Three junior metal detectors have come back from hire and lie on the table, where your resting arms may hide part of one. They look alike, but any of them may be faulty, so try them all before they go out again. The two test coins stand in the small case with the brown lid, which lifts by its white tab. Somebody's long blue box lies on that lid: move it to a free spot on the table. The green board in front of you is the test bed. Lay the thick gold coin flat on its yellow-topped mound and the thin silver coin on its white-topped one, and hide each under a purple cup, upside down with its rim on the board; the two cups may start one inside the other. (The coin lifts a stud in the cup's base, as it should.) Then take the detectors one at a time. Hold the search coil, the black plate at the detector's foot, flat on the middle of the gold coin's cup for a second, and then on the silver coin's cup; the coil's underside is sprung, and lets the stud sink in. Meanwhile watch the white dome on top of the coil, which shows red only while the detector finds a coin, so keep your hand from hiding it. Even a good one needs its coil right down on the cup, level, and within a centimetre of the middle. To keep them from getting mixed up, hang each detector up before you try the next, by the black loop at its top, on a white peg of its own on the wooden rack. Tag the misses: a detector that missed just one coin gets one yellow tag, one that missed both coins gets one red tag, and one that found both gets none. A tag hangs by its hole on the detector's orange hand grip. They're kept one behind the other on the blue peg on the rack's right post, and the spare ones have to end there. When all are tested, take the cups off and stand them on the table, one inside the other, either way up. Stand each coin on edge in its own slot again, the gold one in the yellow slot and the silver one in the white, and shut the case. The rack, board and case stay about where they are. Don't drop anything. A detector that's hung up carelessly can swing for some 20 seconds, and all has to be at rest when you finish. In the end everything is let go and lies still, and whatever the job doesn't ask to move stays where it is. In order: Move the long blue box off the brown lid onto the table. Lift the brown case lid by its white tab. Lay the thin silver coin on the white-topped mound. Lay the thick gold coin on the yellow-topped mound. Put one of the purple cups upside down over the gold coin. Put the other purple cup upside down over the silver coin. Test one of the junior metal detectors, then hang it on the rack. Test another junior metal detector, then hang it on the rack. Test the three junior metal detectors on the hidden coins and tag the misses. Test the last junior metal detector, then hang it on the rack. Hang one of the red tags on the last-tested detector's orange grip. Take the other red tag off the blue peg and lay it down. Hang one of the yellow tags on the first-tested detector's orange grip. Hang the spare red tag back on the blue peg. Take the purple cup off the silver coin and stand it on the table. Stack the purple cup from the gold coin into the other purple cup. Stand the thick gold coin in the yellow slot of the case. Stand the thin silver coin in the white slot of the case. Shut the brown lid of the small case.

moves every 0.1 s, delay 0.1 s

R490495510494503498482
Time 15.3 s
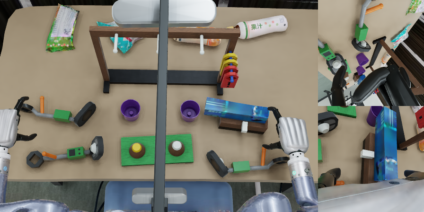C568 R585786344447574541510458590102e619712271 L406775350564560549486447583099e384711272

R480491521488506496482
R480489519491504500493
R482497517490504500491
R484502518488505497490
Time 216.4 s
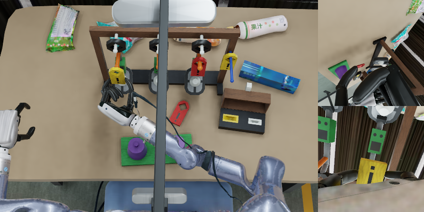C568 R472765374506504600402521505043e570754297 L406776349564560549486446583054e385711278

hold
R500502505
R499504511
R500504516
R500503517
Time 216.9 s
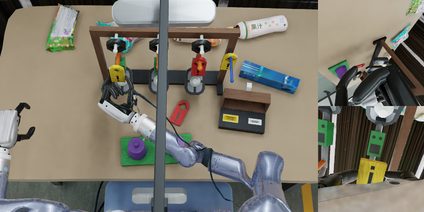C568 R472767377506506600402520505043e570752300 L406776349564560549486446583054e385711278

R500502511e497484521
R500501509e497485519
R500503510
R502502511
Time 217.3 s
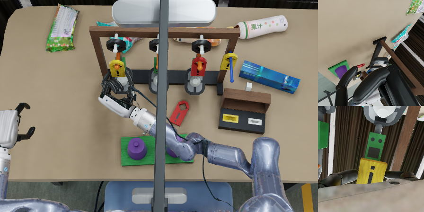C568 R472768382506505600402521505043e568747307 L406776349564560549486446583054e385711278

R501501507
R500501505
R500503503e495492509
R500505503e494491509
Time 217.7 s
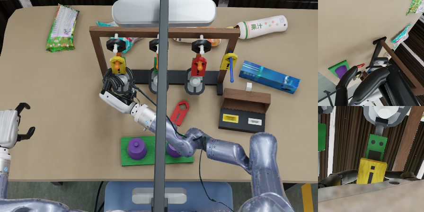C568 R472769385506505600402521505043e567744310 L406776349564560549486446583054e385711278

R501506503
R501505502
R500502501501501499520
R499501500500500499520
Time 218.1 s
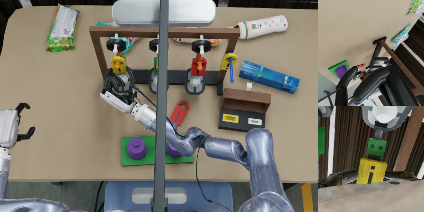C568 R472770386506504600402521505043e565743312 L406776349564560549486446583054e385711278

R499502499499500501511e499497503
hold
hold
hold
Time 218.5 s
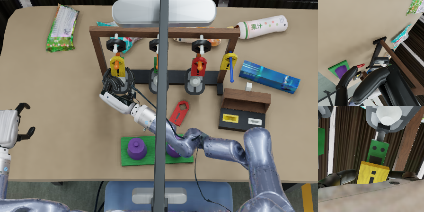C568 R472771386506504600402521505051e565742312 L406776349564560549486446583054e385711278

hold
hold
hold
hold
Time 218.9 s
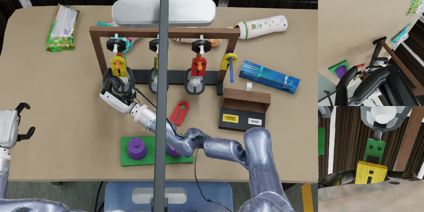C568 R472771386507504600402521506051e565742312 L406776349564560549486446583054e385711278

hold
hold
hold
hold
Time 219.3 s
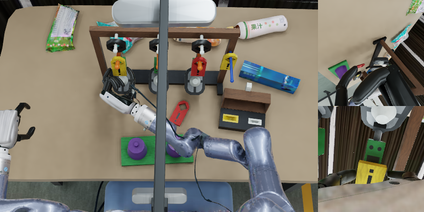C568 R472771386507504600402521506051e565742312 L406776349564560549486446583054e385711278

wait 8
R500500486499500500500
R501500471497501500500
R506508472489503505500
R512514482483505508500
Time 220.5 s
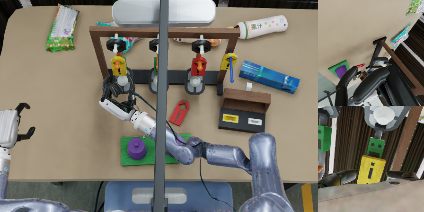C568 R472771379507506600402521506051e568745309 L406776349564560549486446583054e385711278

R516514488482505507500e513500495
R515514487481505508500e513494502
R517515488482506507500
R516515487482506507500
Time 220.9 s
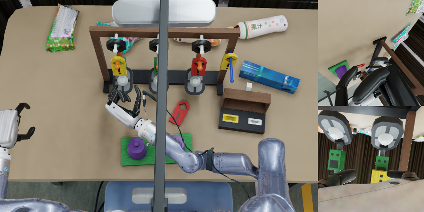C568 R478776373512532594401513509052e574746306 L406776349564560549486446583054e385711278

R517515488482505507500e511490505
R517515489482505507500e511487509
R517514491483505505500
R515514490483505506500
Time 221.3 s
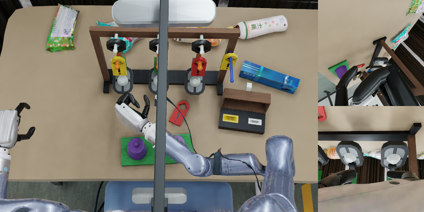C568 R485783368515556582401506514052e579743307 L406776349564560549486446583054e385711278

R517515491482506507500
R518514493482506507500
R518514495483505507500e514486504
R518514496483505507500e514484505
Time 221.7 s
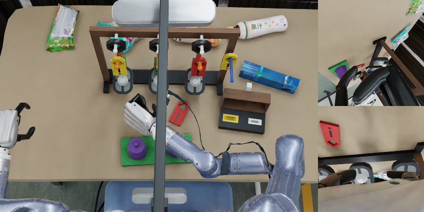C568 R491789364514577563402500521052e584740307 L406776349564560549486446583054e385711278

R518514496484504505505
R517514496483505506505
R518514499482505506500
R518514499482505507500
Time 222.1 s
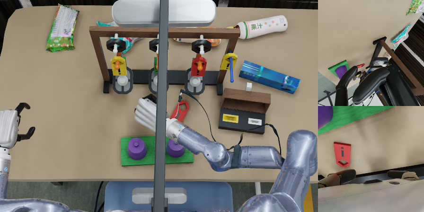C568 R498796362510591541404498528053e590734308 L406776349564560549486446583054e385711278

R519514500483505507500
R519515499483505506500
R519514500483505506500e508484504
R518514500483505506500
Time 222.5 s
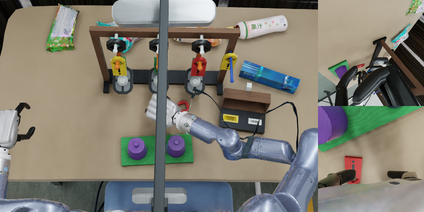C568 R506802362502599515407497536053e594729307 L406776349564560549486446583054e385711278

R512509501492501502500
R509508499491502503500
R509508498489503505500
R512508501490503504500
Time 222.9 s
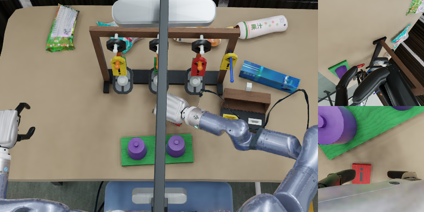C568 R511806361497600498409498541053e596726308 L406776349564560549486446583054e385711278

R505504499494501503500
R504503500495501502500
R504503500495502502500
R506504500495502502500
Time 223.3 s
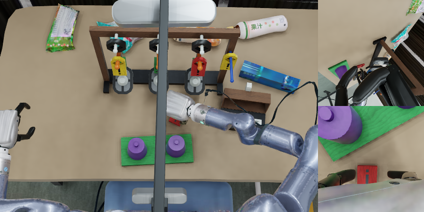C568 R514809362493599488410499544053e597725308 L406776349564560549486446583054e385711278

R505505498495501502500
R505505499495501502500
R505504499495501502500
R503503499496501502500e500506497
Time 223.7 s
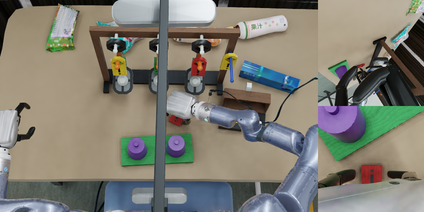C568 R517811362490598481411500546053e597725308 L406776349564560549486446583054e385711278

R501502499e500506496
hold
hold
hold
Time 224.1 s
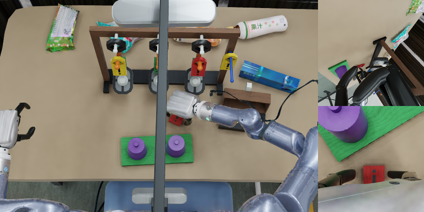C568 R518811361489597479411500547053e596726308 L406776349564560549486446583054e385711278

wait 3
R500505502
R500510504
R500511504
R500506502
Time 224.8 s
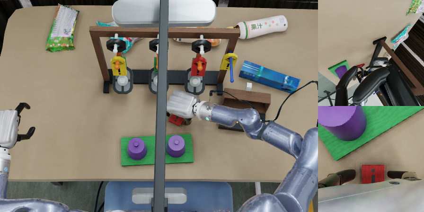C568 R517814362489597479412500547053e595728307 L406776349564560549486446583054e385711278

R500505502
R500505503
R500506503
R499506503500499500500
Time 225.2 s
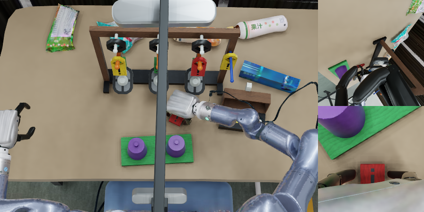C568 R518816363489597479412500547053e594731307 L406776349564560549486446583054e385711278

R499506502
R499504502
R499502501500499500468
R499502501500499499468
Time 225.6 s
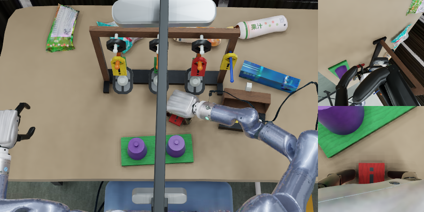C568 R518818364488597478411500546047e592732307 L406776349564560549486446583054e385711278

R499501500500500499486
R500501499500500500489
R501501499500500500489
R501501500500500500489
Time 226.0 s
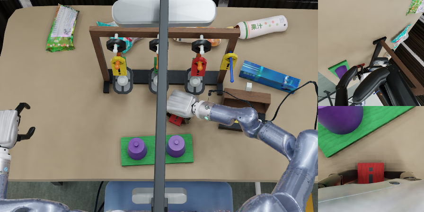C568 R517818364489597478411500546041e592732307 L406776349564560549486446583054e385711278

hold
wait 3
R501487499502500499490
R502474498503500499490
R504472495510500498490
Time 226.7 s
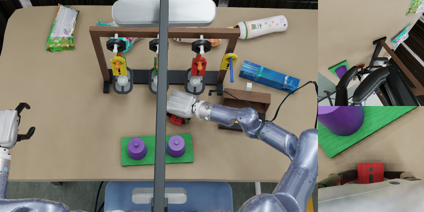C568 R517815364489597479411500546041e594731306 L406776349564560549486446583054e385711278

R506480491516501496490
R506484487518501496490
R507484488518501496490
R506483488518502497490
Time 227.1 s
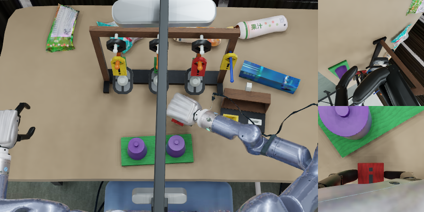C568 R520807360495600502411495545041e602730298 L406776349564560549486446583054e385711278

R504483487518501497490
R506484488518501497490e507516463
R507484490518501497490e504516461
R509483493520499495490
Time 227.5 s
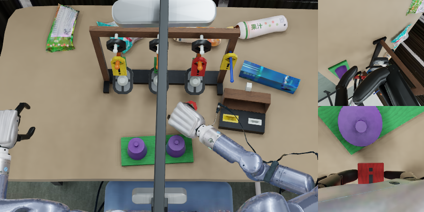C568 R522801355500596527411487544041e606737283 L406776349564560549486446583054e385711278

R509483494518499495490
R512483497518498495490
R513483499518497495490e509490491
R517481501521495491490e515481506
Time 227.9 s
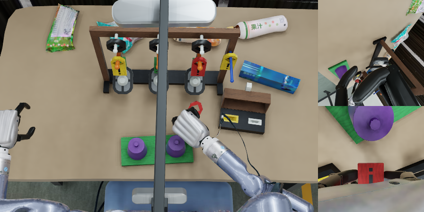C568 R526795353504587548410482540041e605742267 L406776349564560549486446583054e385711278

R517481502520494491490
R518483505518495493490
R519484506518494493490
R521484508517493493490
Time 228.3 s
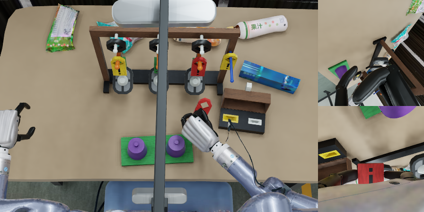C568 R534788354509571570406483529041e610735271 L406776349564560549486446583054e385711278

R522483510517493492490
R523483512517493491490e505488507
R523484512516493492490e504491506
R523484512515494492490
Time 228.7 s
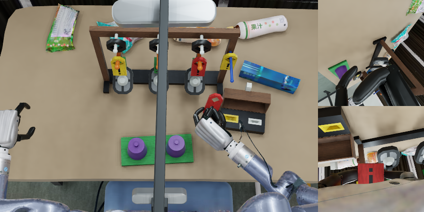C568 R543783358508552585402488516041e613730275 L406776349564560549486446583054e385711278

R518485510513494493490
R514488508511495495490
R507492505506497498490
R505494504505498498490
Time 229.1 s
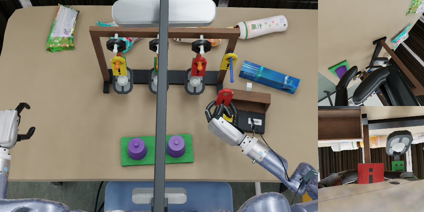C568 R550778361506537593400495508041e613728278 L406776349564560549486446583054e385711278

R506493504505497497490
R508494505505498497490
R506494504505498498490
R504495504504498499490
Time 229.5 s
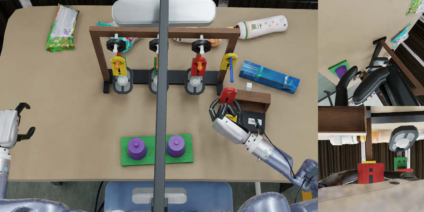C568 R553777363504531595400498505041e613727279 L406776349564560549486446583054e385711278

R503494504504498499490
R504494504504499499490
R504495504504499499490
R501496502
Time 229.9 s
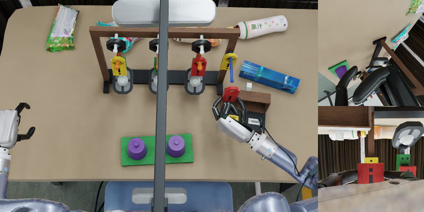C568 R555776364503526597400500503041e613727280 L406776349564560549486446583054e385711278

R499497501
R499497501
R499497501
R499498501
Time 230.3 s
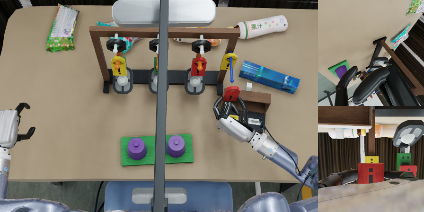C568 R556775364502525597400500502041e613728281 L406776349564560549486446583054e385711278

hold
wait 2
R500499506
R500499511
R500499517
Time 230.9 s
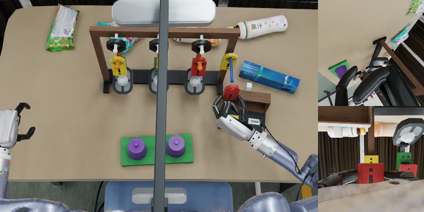C568 R555775366502524597400500502041e612728282 L406776349564560549486446583054e385711278

R500500518
R500500513
R500500510
R500500510
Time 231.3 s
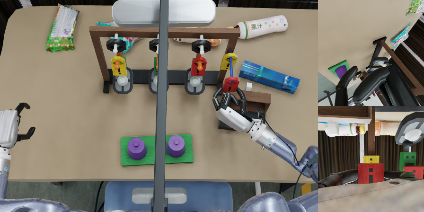C568 R556775371502524597400500502041e610729286 L406776349564560549486446583054e385711278

R501500510
R500500508
R500500507
R500502505
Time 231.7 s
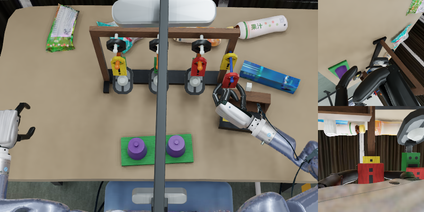C568 R556775375502524597400500502041e609730288 L406776349564560549486446583054e385711278

R500505503
R500506502
R500505501
R500503500499499500522
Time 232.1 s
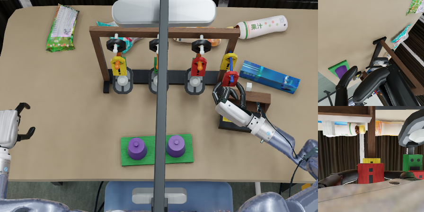C568 R556776377503524597400500503041e607731289 L406776349564560549486446583054e385711278

R499502499499499500522
R499501499500500500512
hold
hold
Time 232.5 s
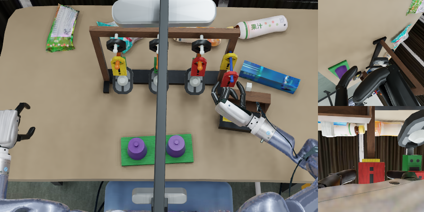C568 R556776377502524597400500502051e607731289 L406776349564560549486446583054e385711278

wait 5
R499497486499500500500
R498494472497500500500
R493500473491500500506
R487507480486500499506
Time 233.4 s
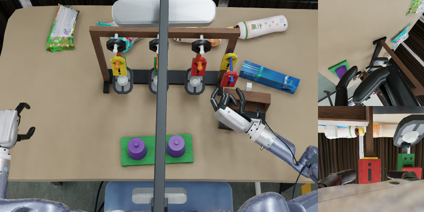C568 R554776370502528596400499502052e611728285 L406776349564560549486446583054e385711278

R483510484483499499506
R483511485482499500505
R483511486482500499506e507482498
R482510485482500499506e505483499
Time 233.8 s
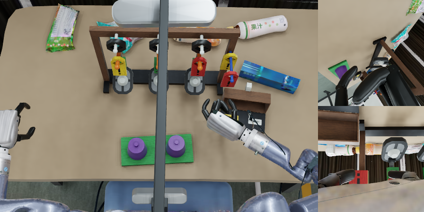C568 R547780362501551586400499501056e615719284 L406776349564560549486446583054e385711278

R483509486483500499507
R483509487482500499506
R482510486482499500506
R482510486483499500505
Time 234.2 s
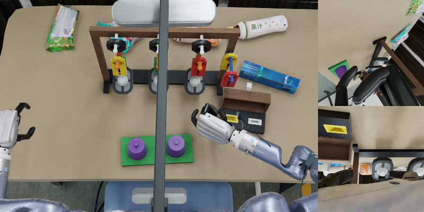C568 R539784356501572570400500502061e616712286 L406776349564560549486446583054e385711278

R482511486483499499506
R481510486482499499506
R482510486482499499507
R482510486483499499505e491492519
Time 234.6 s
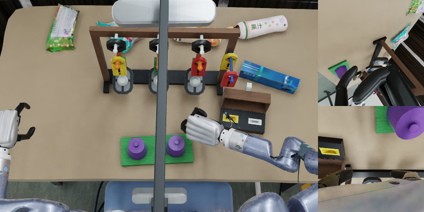C568 R532789350500588548400500501065e613707293 L406776349564560549486446583054e385711278

R482510486483499499506e489493520
R480508488484499499506
R488504493491499500505
R491505494492499500505
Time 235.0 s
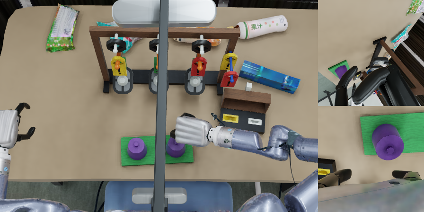C568 R524793344500597525400500501069e609704302 L406776349564560549486446583054e385711278

R491507492490500499505
R488505493491499500500
R493503496494499500500
R494503498496499500505
